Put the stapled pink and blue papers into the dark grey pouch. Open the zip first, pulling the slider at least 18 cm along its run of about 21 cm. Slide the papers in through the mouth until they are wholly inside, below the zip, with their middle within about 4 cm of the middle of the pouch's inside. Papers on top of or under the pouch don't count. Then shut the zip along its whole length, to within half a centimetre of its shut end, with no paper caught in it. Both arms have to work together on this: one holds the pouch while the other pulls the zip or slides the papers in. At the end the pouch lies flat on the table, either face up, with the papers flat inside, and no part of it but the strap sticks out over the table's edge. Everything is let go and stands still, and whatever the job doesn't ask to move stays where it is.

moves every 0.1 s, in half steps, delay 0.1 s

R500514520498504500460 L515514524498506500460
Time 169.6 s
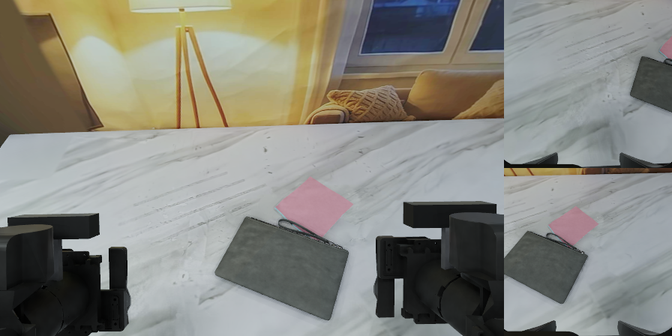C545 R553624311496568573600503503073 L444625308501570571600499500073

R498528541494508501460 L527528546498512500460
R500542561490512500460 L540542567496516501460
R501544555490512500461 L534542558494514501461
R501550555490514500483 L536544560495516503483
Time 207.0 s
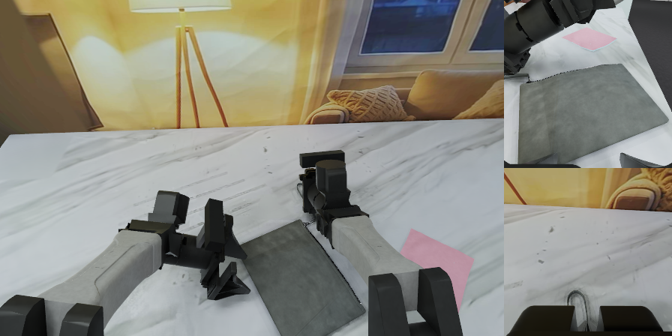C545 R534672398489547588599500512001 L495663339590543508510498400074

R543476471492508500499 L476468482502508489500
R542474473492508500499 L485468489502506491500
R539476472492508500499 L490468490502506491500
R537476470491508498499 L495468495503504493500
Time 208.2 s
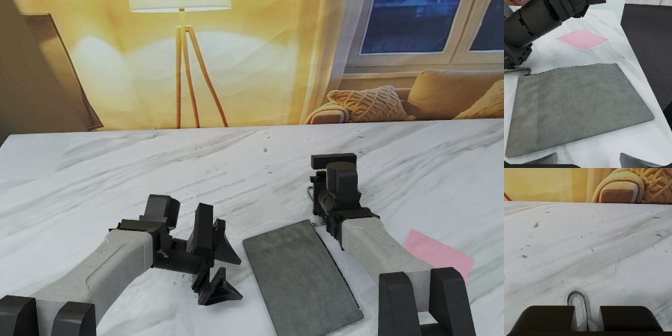C545 R540673396493549587600500507001 L492663336591541504506497400074

R518474476494504499499 L495466503505500493500
R518472476494504499499 L495468503505500493500
R518472476494504499499 L495468503505500493500
R518472476494504499499 L495468503505502493500
R518474476494504499499 L495468503505502493500
R518472476494504499499 L495466503505500493500
R516474478494502499499 L495468503505500493500
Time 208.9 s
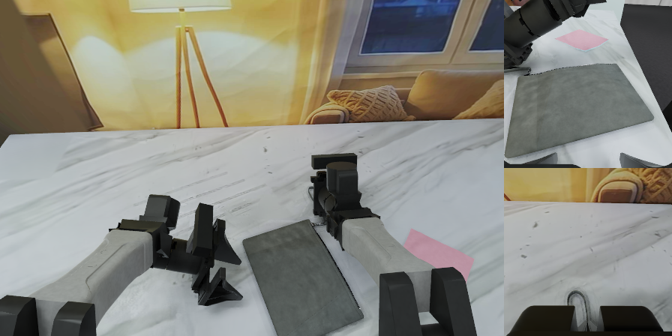C545 R540672395494549587600500507001 L492663336591541504506497400074

R514480479494502499499 L493468504505500493500
R512486479492502500499 L495468503505500493500
R512490477492502500499 L495468503505500493500
R512490477492502500499 L495468503505500493500
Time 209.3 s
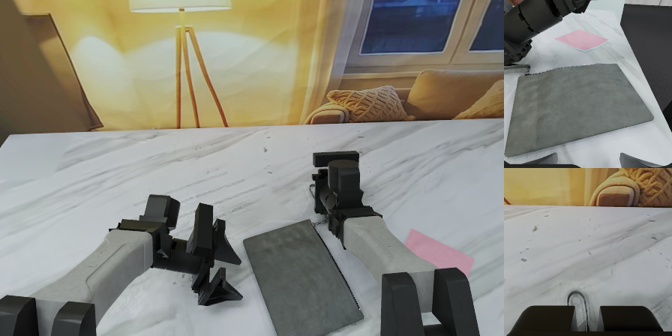C545 R541671396494548588600500506001 L492663336591541504506497400074

R512490477492502500499 L495468503505500493500
R510490478492502500499 L495468503505500493500
R512490477492502500499 L495470503505500495500
R511490482494502499499 L496472503
R509492484494502499499 L498476502
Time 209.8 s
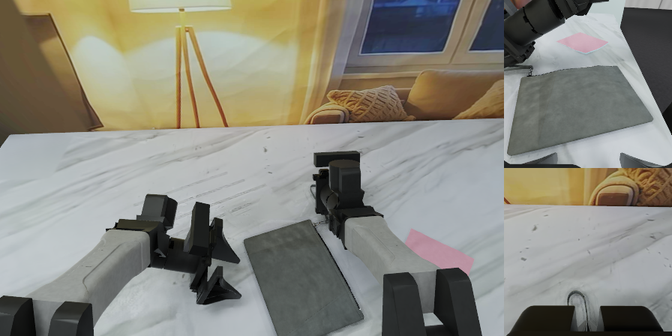C545 R541670395495548587600500506001 L492661337592539505507497400074

R507496484494500499499 L500482500
R507496484494500499499 L500486500
R507496484494500499499 L500486500
R516498480492502500499 L503486504502502500500
R526496476490504500499 L505486505
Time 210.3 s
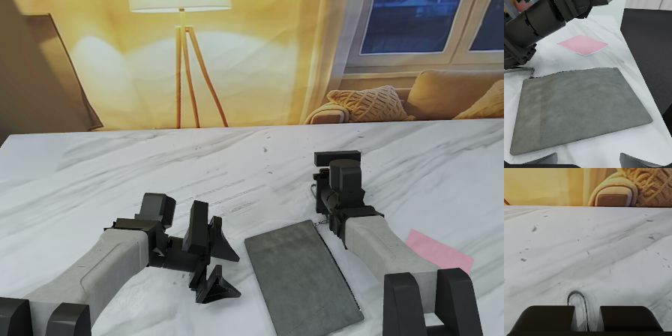C545 R542670394495549587600500506001 L492660337592538505507497400074

R544498473490510500499 L507486507502504500500
R551500471490512500499 L508488509
R544502475490510500499 L509494506
R538506476490508500499 L509504502498506500500
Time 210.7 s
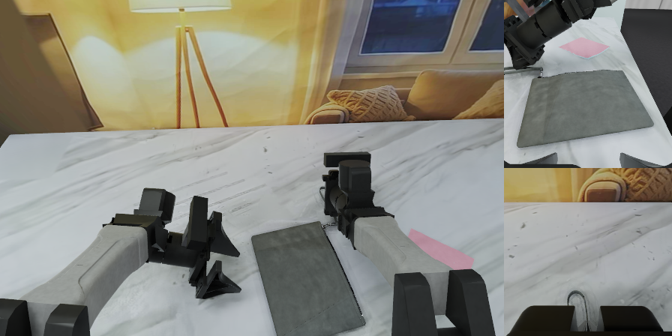C545 R547670392498551586600500502001 L492658338592538506506500400074

R530508478492508500499 L510510498496506501500
R526508476492506500499 L510514498496506501500
R522506479492506500499 L509522496492506502500
R521502484494506499499 L509528496490504502500
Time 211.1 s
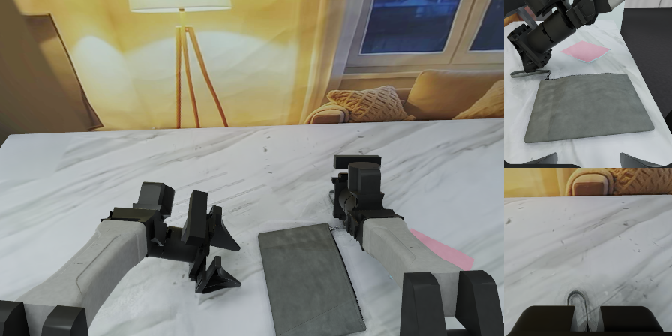C545 R552671390502553585600500498001 L492655339592538506505502400074

R521500484494506501499 L510530498492504502500
R519500482494506501499 L512534498490504502500
R519502482494506501499 L512536498490504502500
R519502482494504499499 L512536498490504502500
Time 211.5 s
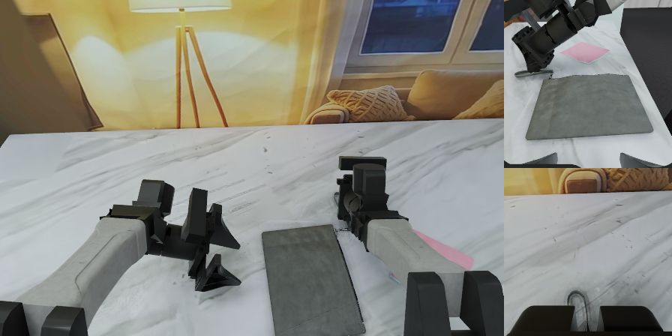C545 R555672389504554584600500495001 L492654340592538506505503400074

R513502485494504499499 L511536496490504502500
R508500488 L511536496490504502500
R504498489 L511536496490504502500
R502498489 L511536496490504502500
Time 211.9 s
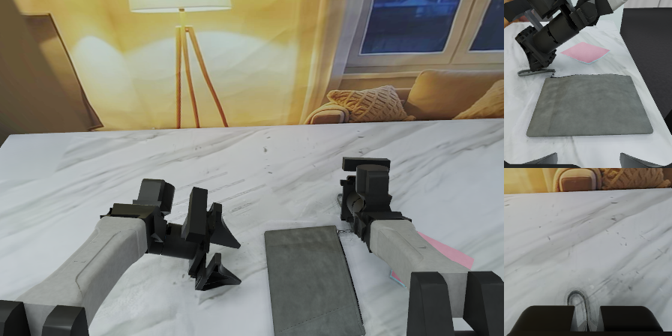C545 R557672389505555584600500494001 L492654340592538505505503400074

R502498489 L511538496490504502500
R502498489 L511538496490504502500
R502498489 L511538496490504502500
R502498489 L511536496490504502500
R502498489 L511536496492504502500
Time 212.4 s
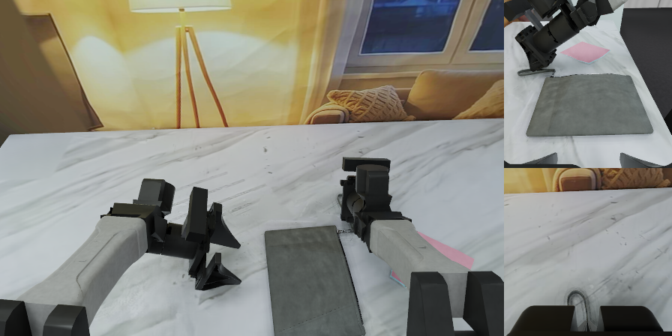C545 R557672389505555584600500494001 L492654340592538505505502400074

R502498489 L511536496492504502500
R501498494 L511536496492504502500
R501500496 L511536496492504502500
R500502498 L511536494492504502500
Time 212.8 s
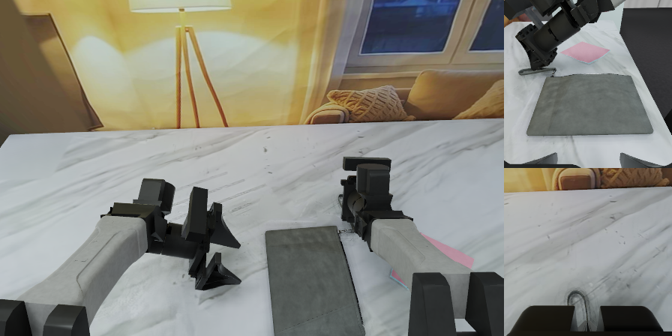C545 R557671388505556583600500494001 L492654340592538505505502400074

R500502498 L511536496492504502500
L511532494492504502500
L509524494492504502500
L509520496494504501500
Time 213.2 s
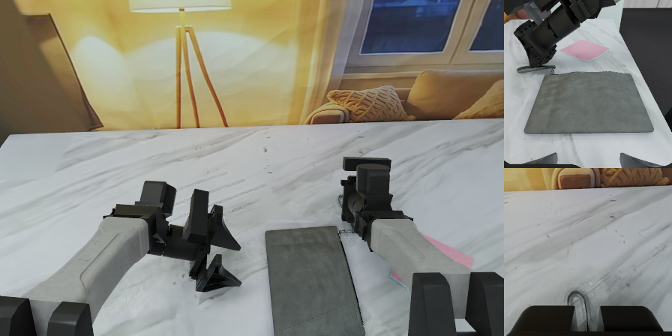C545 R557672387506556583600500493001 L492656340592538504504501400074

L509520496494504501500
L509522494494504501500
L509524494494502499500
L509524494494502499500
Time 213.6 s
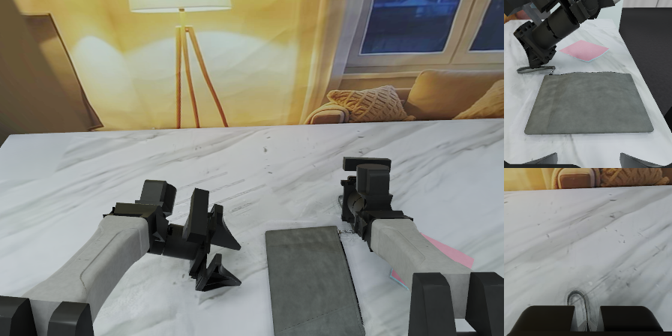C545 R557672387506556582600500493001 L492655340592538504504501400074

L509524494494502499500
L509524496494502501500
L509524496494502501500
L509524496494502501500
R500500500500500500518 L509524494494502501500
R500500500500498500518 L509524496494502501500
R500500500500498500516 L507522496494502501500
L507522496494502501500
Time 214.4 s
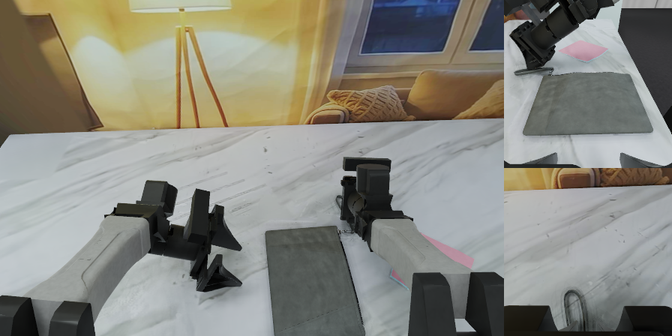C545 R557672387506556582600500493020 L493656340592538503503501400074

L505520497
L505516497
L505514497
R499474484 L505514497
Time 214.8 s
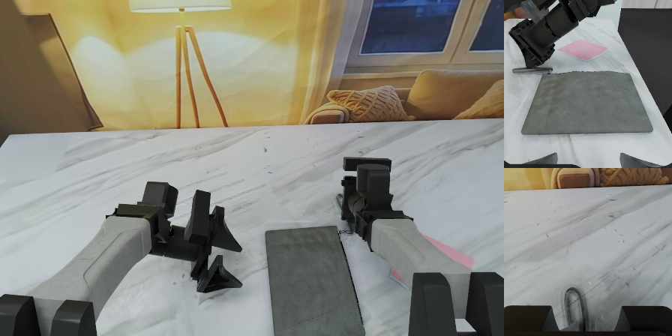C545 R557672387506556582600500493019 L493657340592538503503500400074

R500448469 L505514497
R507444454493484497511 L505512497
R515446450488470492511 L504508499
R522474445482458489506
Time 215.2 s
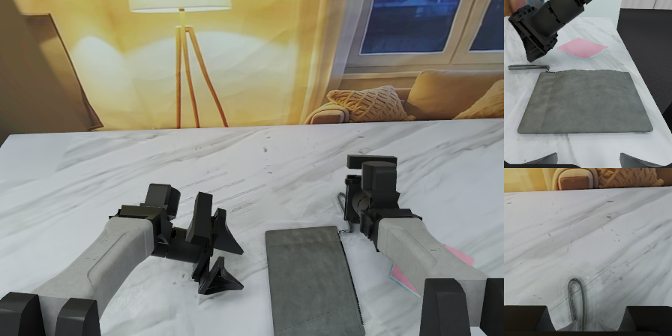C545 R558665382505557582600499495027 L493658339592538502503498400074

R521510433473450485500
R517536421466444484500
R508546417462442485500
R504538416465440487500
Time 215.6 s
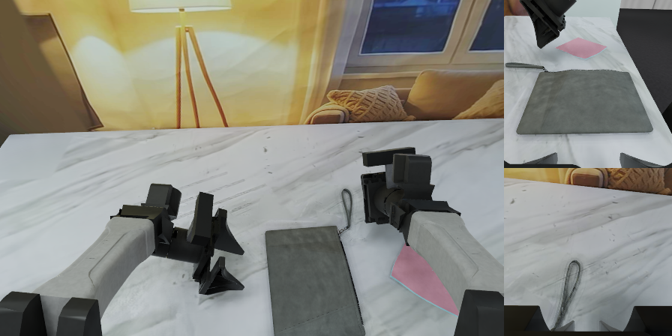C545 R565660374494564576599493513029 L494658339592538502503498400074

R506526419467438488500
R509514423471438487500
R512504426473438487500
R513494432477438488500
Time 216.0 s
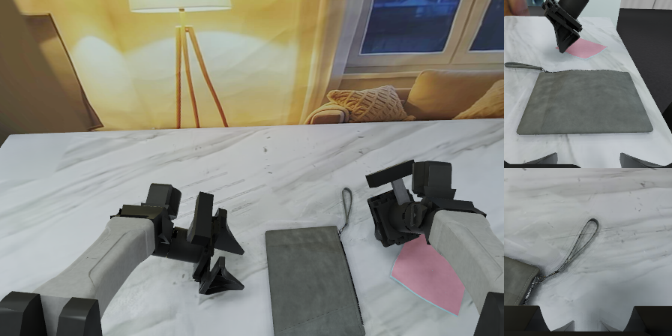C545 R570665360480579557591493542029 L494658339592538502502498400074

R513490434479438488500
R513494434477438488500
R515500430475440489500
R515506432476442491500
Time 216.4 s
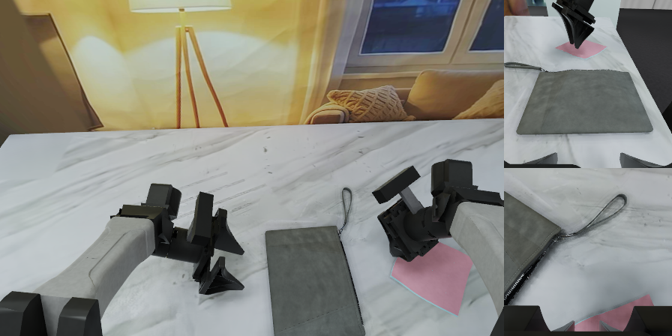C545 R574662350473587542576493564029 L494658339592538502502498400074

R514518436476446493500
R509526445476454494500
R506532458483468497500
R502538471490478500500
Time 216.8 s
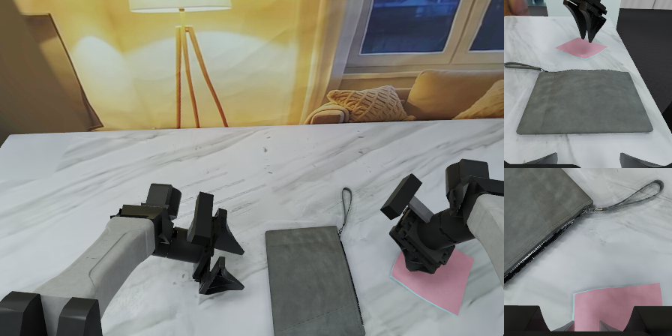C545 R577660342470591529563496578029 L494658339592538502502498400074

R504542477493486504500
R504540479495490503500
R504526487498492502500
R503518493502494502500
